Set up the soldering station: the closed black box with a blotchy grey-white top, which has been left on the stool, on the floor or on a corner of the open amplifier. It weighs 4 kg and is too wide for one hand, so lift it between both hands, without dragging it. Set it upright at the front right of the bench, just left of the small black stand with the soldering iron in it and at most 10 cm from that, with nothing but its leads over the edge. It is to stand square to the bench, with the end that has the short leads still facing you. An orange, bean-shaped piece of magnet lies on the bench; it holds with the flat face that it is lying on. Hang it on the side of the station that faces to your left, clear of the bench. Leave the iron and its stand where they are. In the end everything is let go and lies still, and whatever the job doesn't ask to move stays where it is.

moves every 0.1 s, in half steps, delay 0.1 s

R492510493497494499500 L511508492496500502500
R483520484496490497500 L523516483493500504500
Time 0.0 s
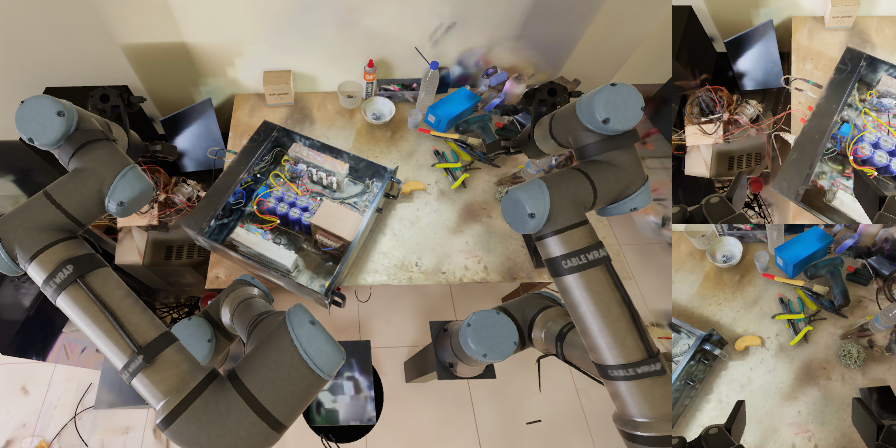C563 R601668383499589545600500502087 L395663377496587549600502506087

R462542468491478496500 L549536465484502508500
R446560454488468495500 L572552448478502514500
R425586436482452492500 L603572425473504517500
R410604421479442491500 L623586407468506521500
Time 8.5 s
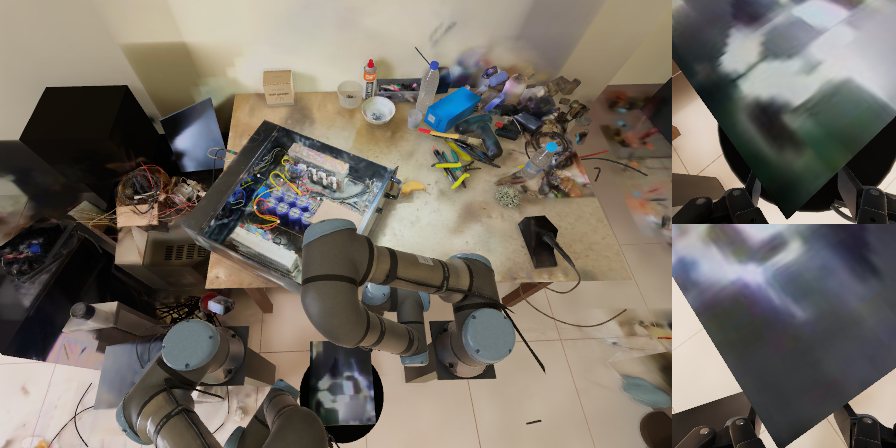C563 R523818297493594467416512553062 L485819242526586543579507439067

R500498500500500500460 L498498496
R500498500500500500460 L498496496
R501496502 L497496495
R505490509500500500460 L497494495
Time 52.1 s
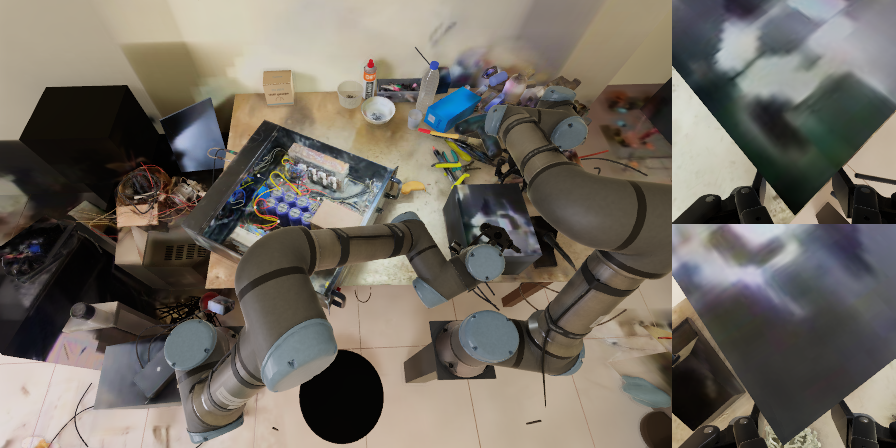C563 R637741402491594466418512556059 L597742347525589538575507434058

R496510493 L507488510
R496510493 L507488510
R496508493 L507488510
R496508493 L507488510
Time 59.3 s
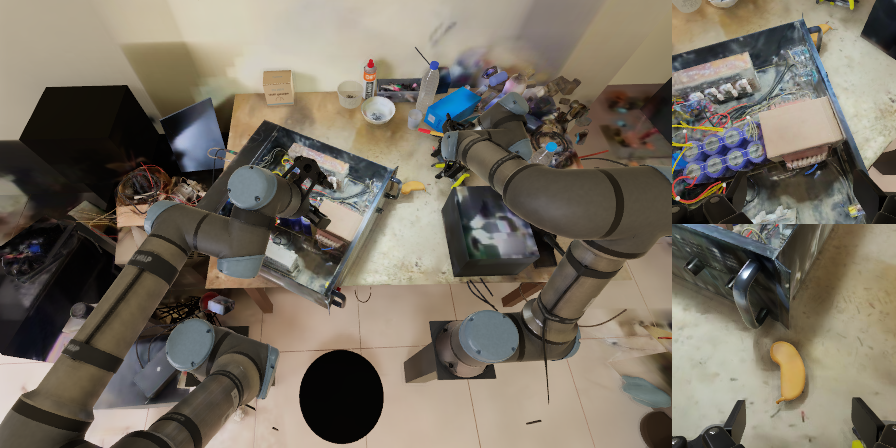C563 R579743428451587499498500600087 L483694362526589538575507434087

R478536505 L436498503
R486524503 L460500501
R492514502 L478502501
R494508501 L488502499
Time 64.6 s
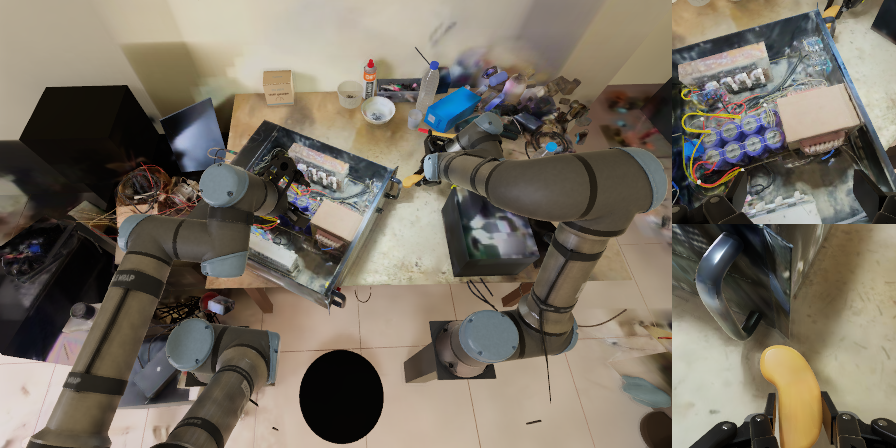C563 R569758428450587500500500600040 L473694362526589538575506434087

R499474503
R499484503
R499490503
R499492503
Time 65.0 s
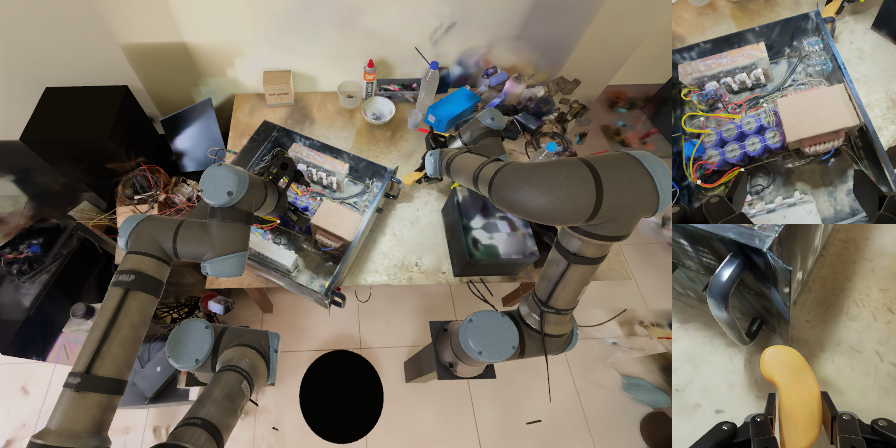C563 R569754428450587500500500600040 L473694362526589538575506434087

R499494503
R499496503
hold
hold
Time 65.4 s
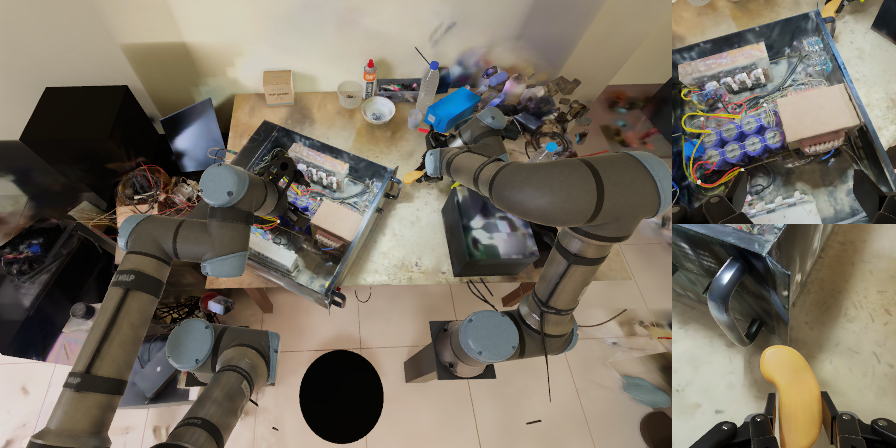C563 R569753428450587500500500600040 L473694362526589538575506434087

hold
R504488498499500498490
R506472494500500496490
R515448485499500478490
R522426477500498462490
R527404454501498438490
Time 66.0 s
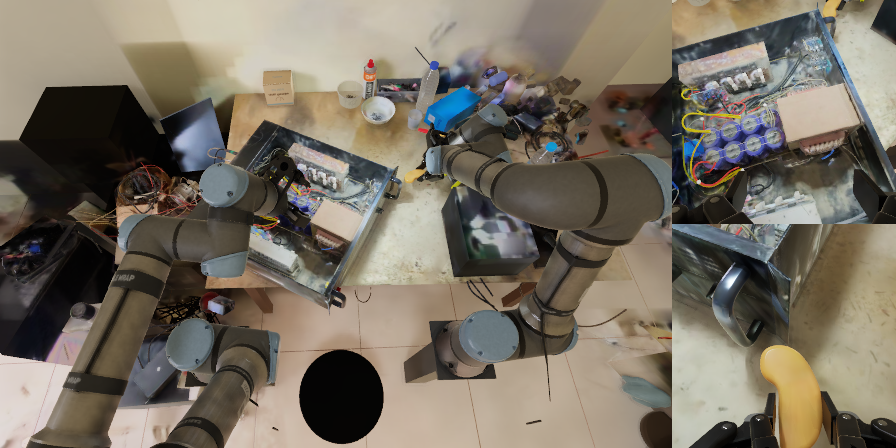C563 R570749427454589500500500600040 L473694362526589538575506434087

R533388435502498422490
R534386407502498410490
R535388386503498403490
R531404368503498399490
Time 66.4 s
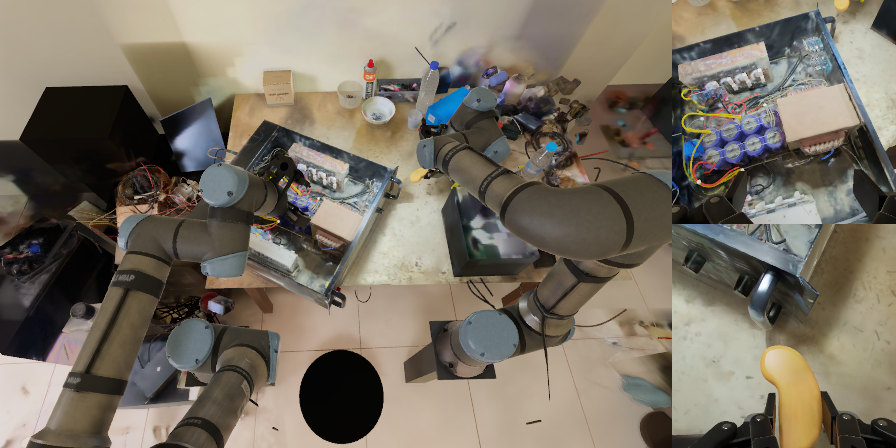C563 R573736419486599500499500600040 L473694362526589538575506434087

R528418353503498396490
R526432345503496396490
R524442342505496395490
R525462339505494395490
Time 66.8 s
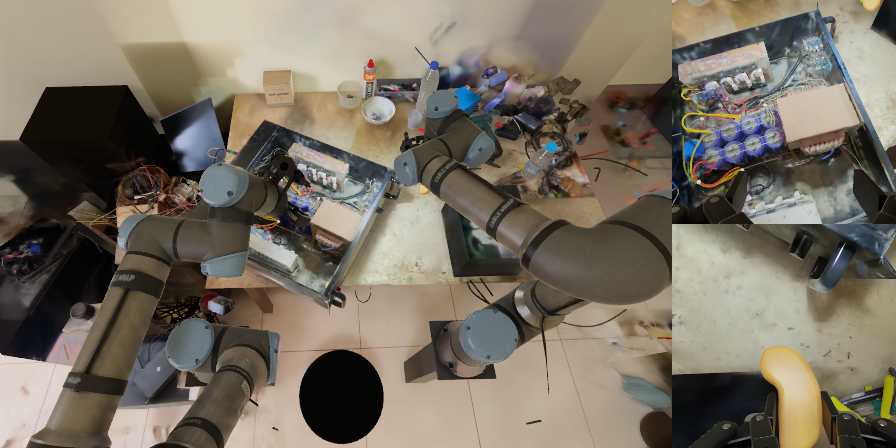C563 R576727400529596500499501600040 L473694362526589538575506434087

R524478337505494395490
R528516349505494395490
R530548361505494395490
R530576386505496411490
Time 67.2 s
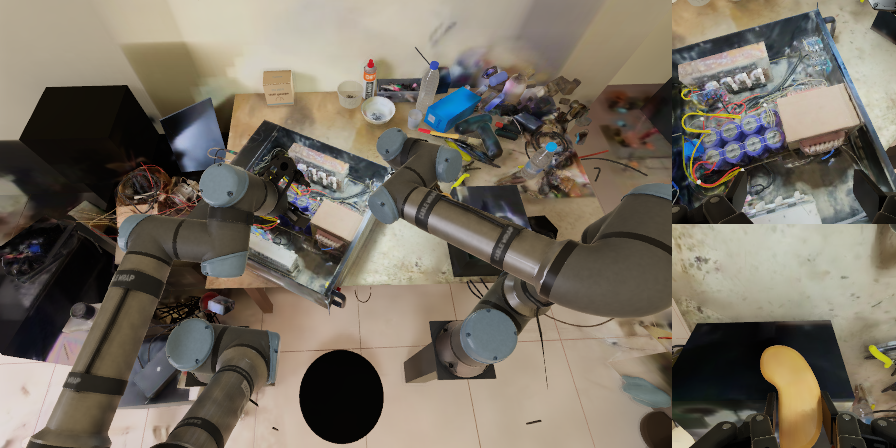C563 R579726381566575501498501600040 L473694362526589538575506434087

R529596405503496426490
R529596428503496451490
R530592446502498470490
R531576461500498484490
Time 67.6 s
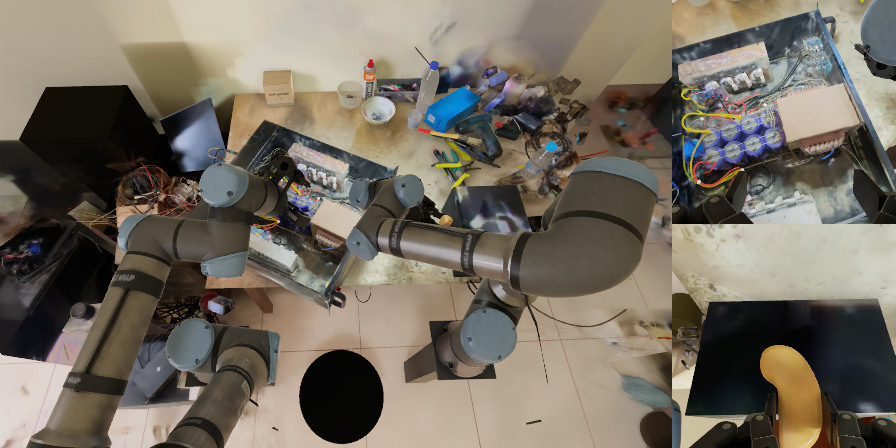C563 R582737370585553503496500600040 L473694362526589538575506434087

R532562474500500491490
R527546483
R524532490
R518520495
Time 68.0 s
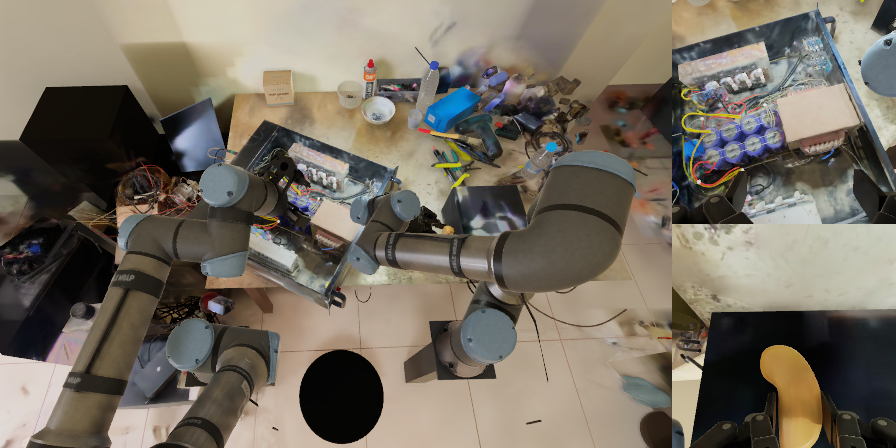C563 R585744367586551503496500600040 L473694362526589538575506434087

R512512498
R508508498
R504504500
R504504498
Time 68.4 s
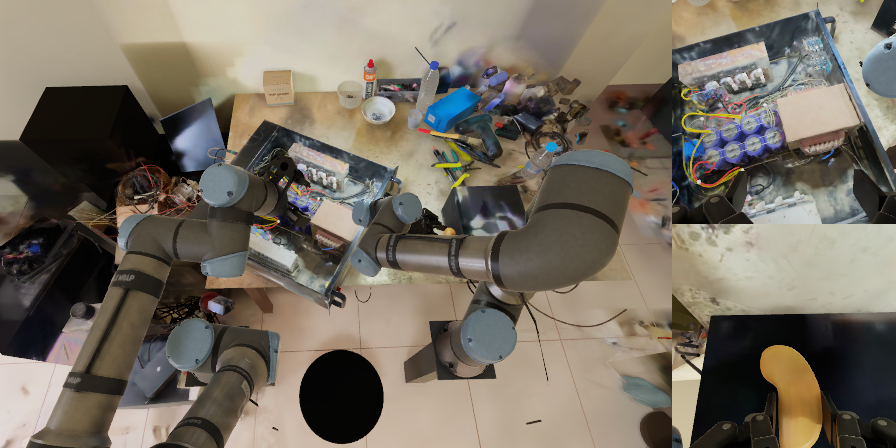C563 R586746367586550503496500600040 L473694362526589538575506434087

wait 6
R501498502
R503498501
R505498502
R505498502
R507500501
R507500501
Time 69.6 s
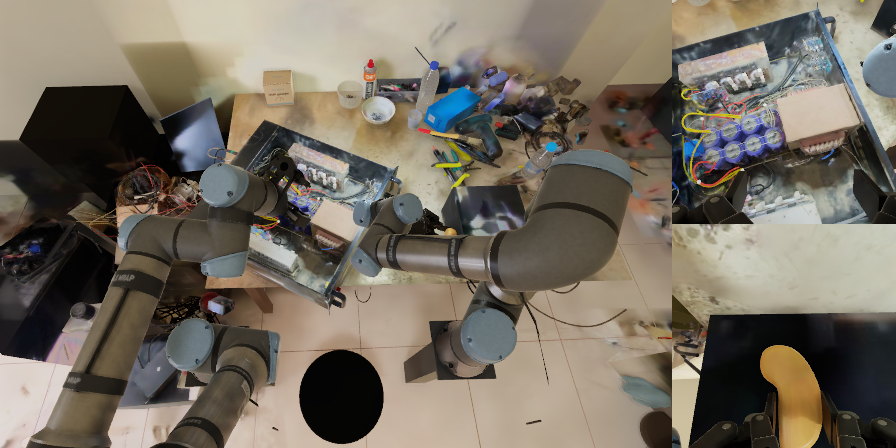C563 R587746367587550503496500600040 L473694362526589538575506434087

R509500500
R507500501
R509500500
R509500500
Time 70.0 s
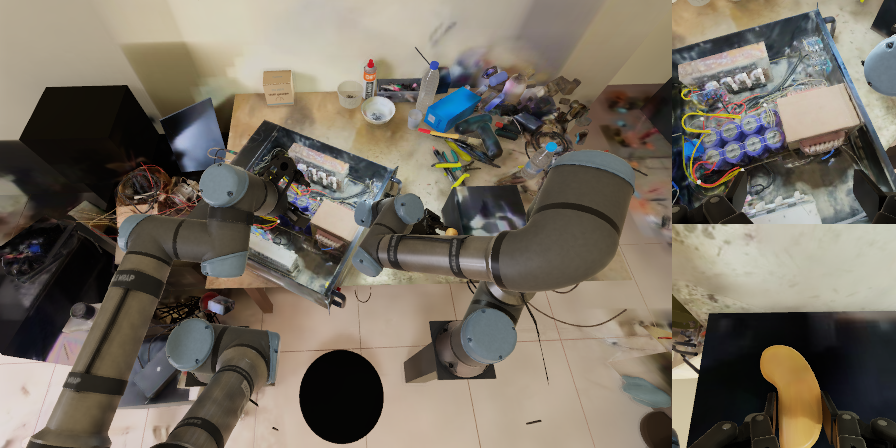C563 R588746367587550503496500600040 L473694362526589538575506434087

R509500500
R507500501
R507500501
R507500501
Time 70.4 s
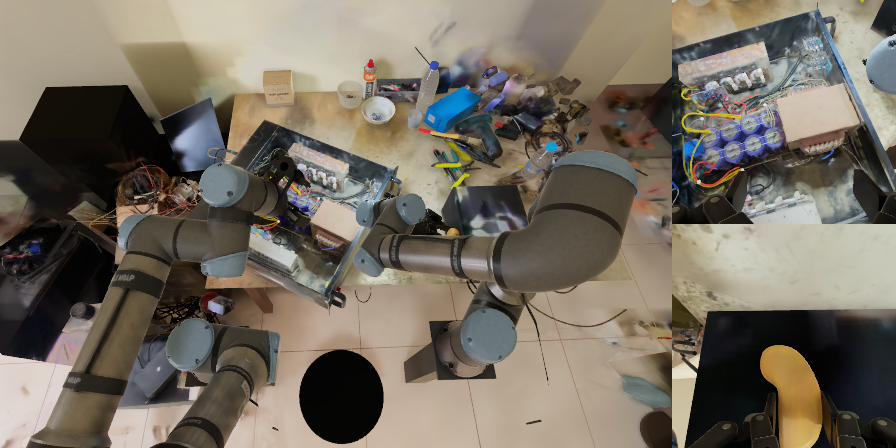C563 R589746367587550503496500600040 L473694362526589538575506434087

R507500501
R500500500
R500500500
hold
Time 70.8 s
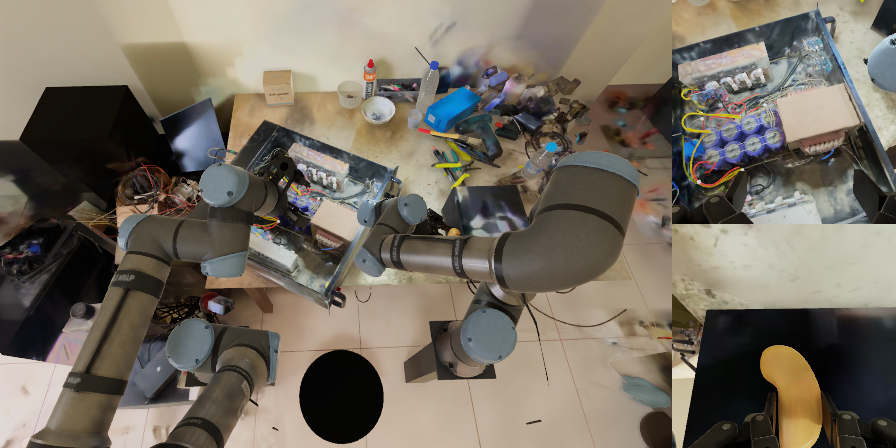C563 R590746367587550503496500600040 L473694362526589538575506434087

hold
R500500500500500500527
R500500500500500500527
R500500500500500500527
R500500500500500500527
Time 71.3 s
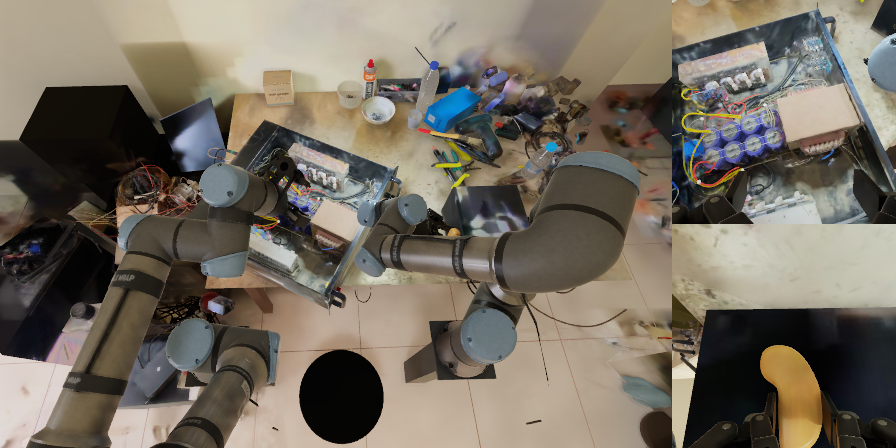C563 R590746367587550503496500600042 L473694362526589538575506434087

R500500500500500500524
R500500500500500500507
hold
hold
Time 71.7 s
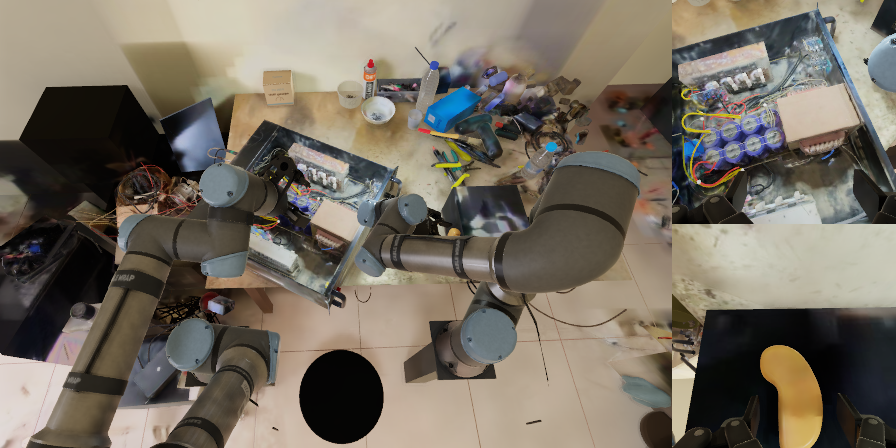C563 R590746367587550503496500600067 L473694362526589538575506434087

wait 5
R493496499500500500520
R484490500500500500520
R472482499500500500520
R463474499500500500520
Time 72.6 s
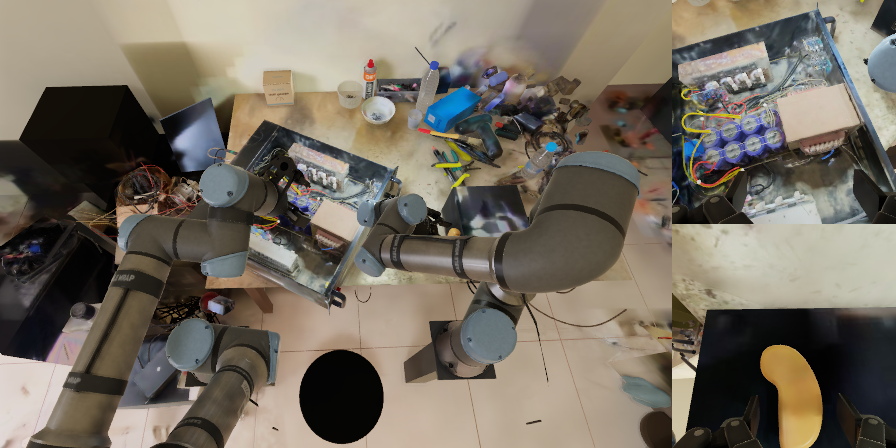C563 R589746367587550503496500600074 L473694362526589538575506434087

R461454498500500500508
R459436499
R465408498
R470386498
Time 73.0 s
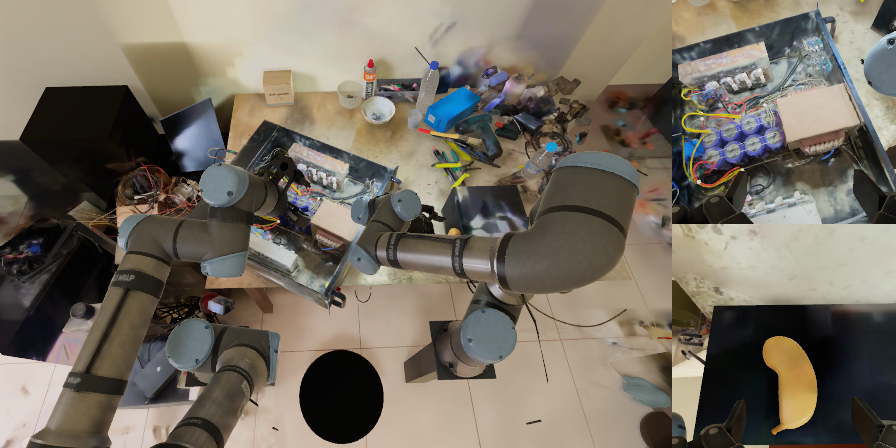C563 R584740367587550503496500600087 L473694362526589538575506434087

R475370500
R478358498
R483368498
R486380499
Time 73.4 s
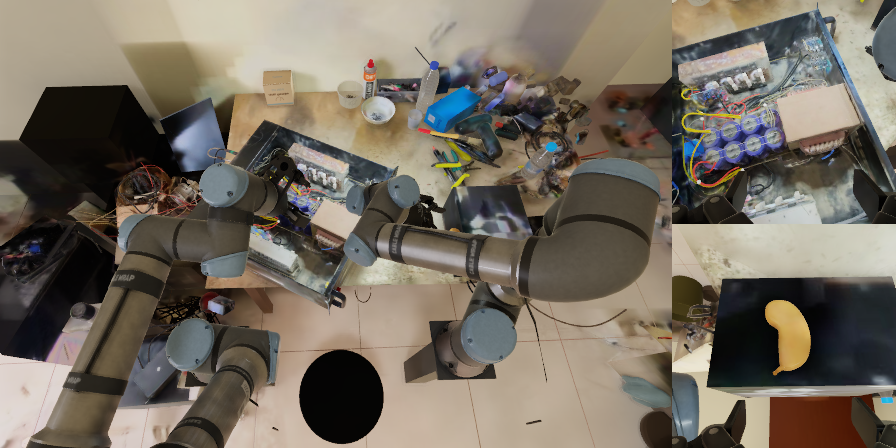C563 R581724367587550503496500600087 L473694362526589538575506434087

R490404498
R493426499
R495450498
R496470500
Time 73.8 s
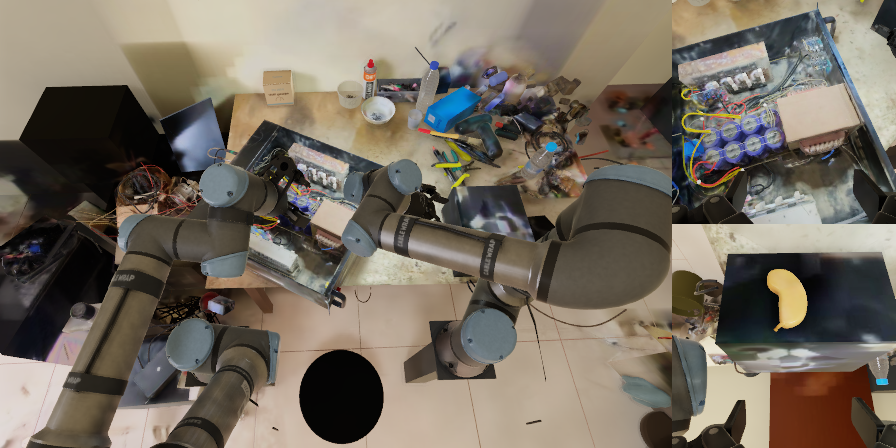C563 R580714367587550503496500600087 L473694362526589538575506434087

R497484499
R497492499
R497496499
hold
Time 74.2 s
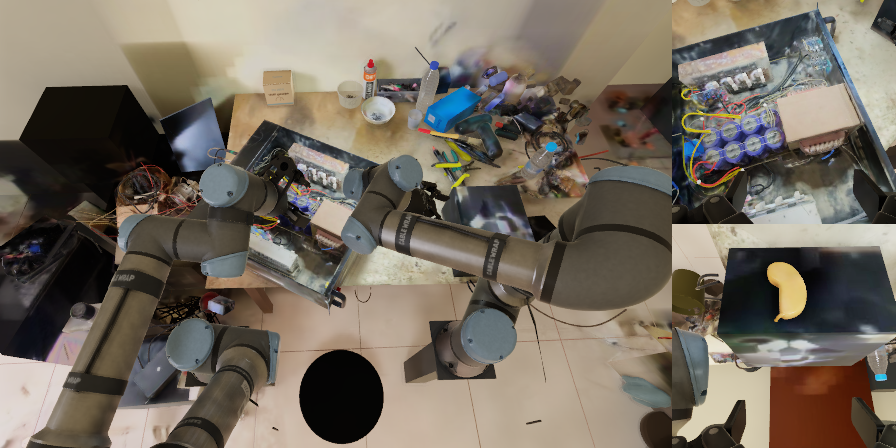C563 R580711367587550503496500600087 L473694362526589538575506434087

hold
hold
hold
hold
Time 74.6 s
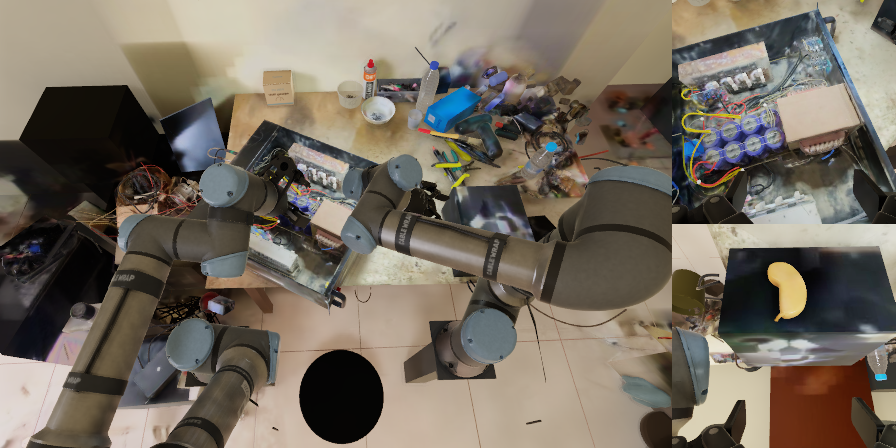C563 R580711367587550503496500600087 L473694362526589538575506434087

hold
hold
hold
hold
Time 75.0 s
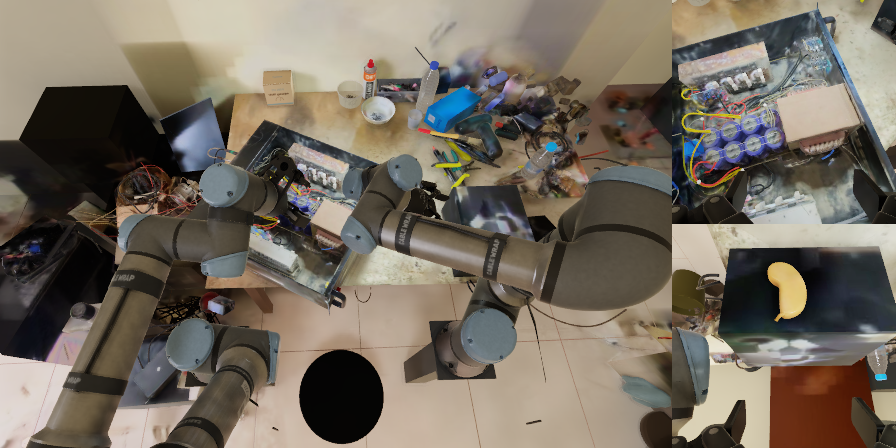C563 R580711367587550503496500600087 L473694362526589538575506434087

hold
hold
hold
hold
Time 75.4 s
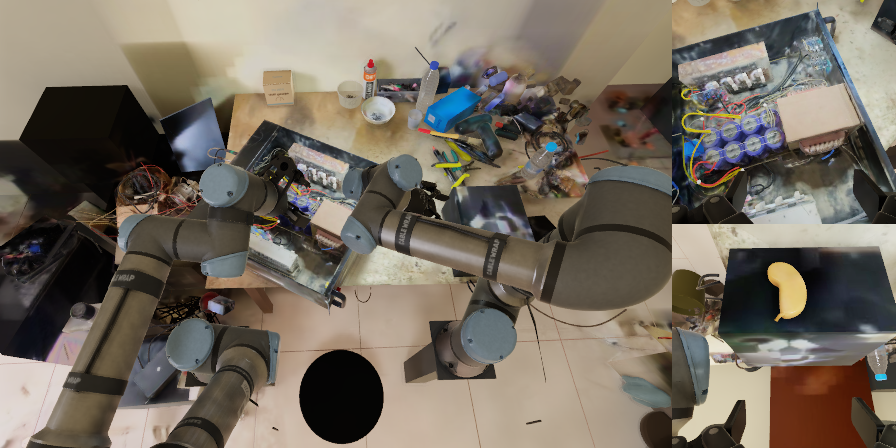C563 R580711367587550503496500600087 L473694362526589538575506434087

done
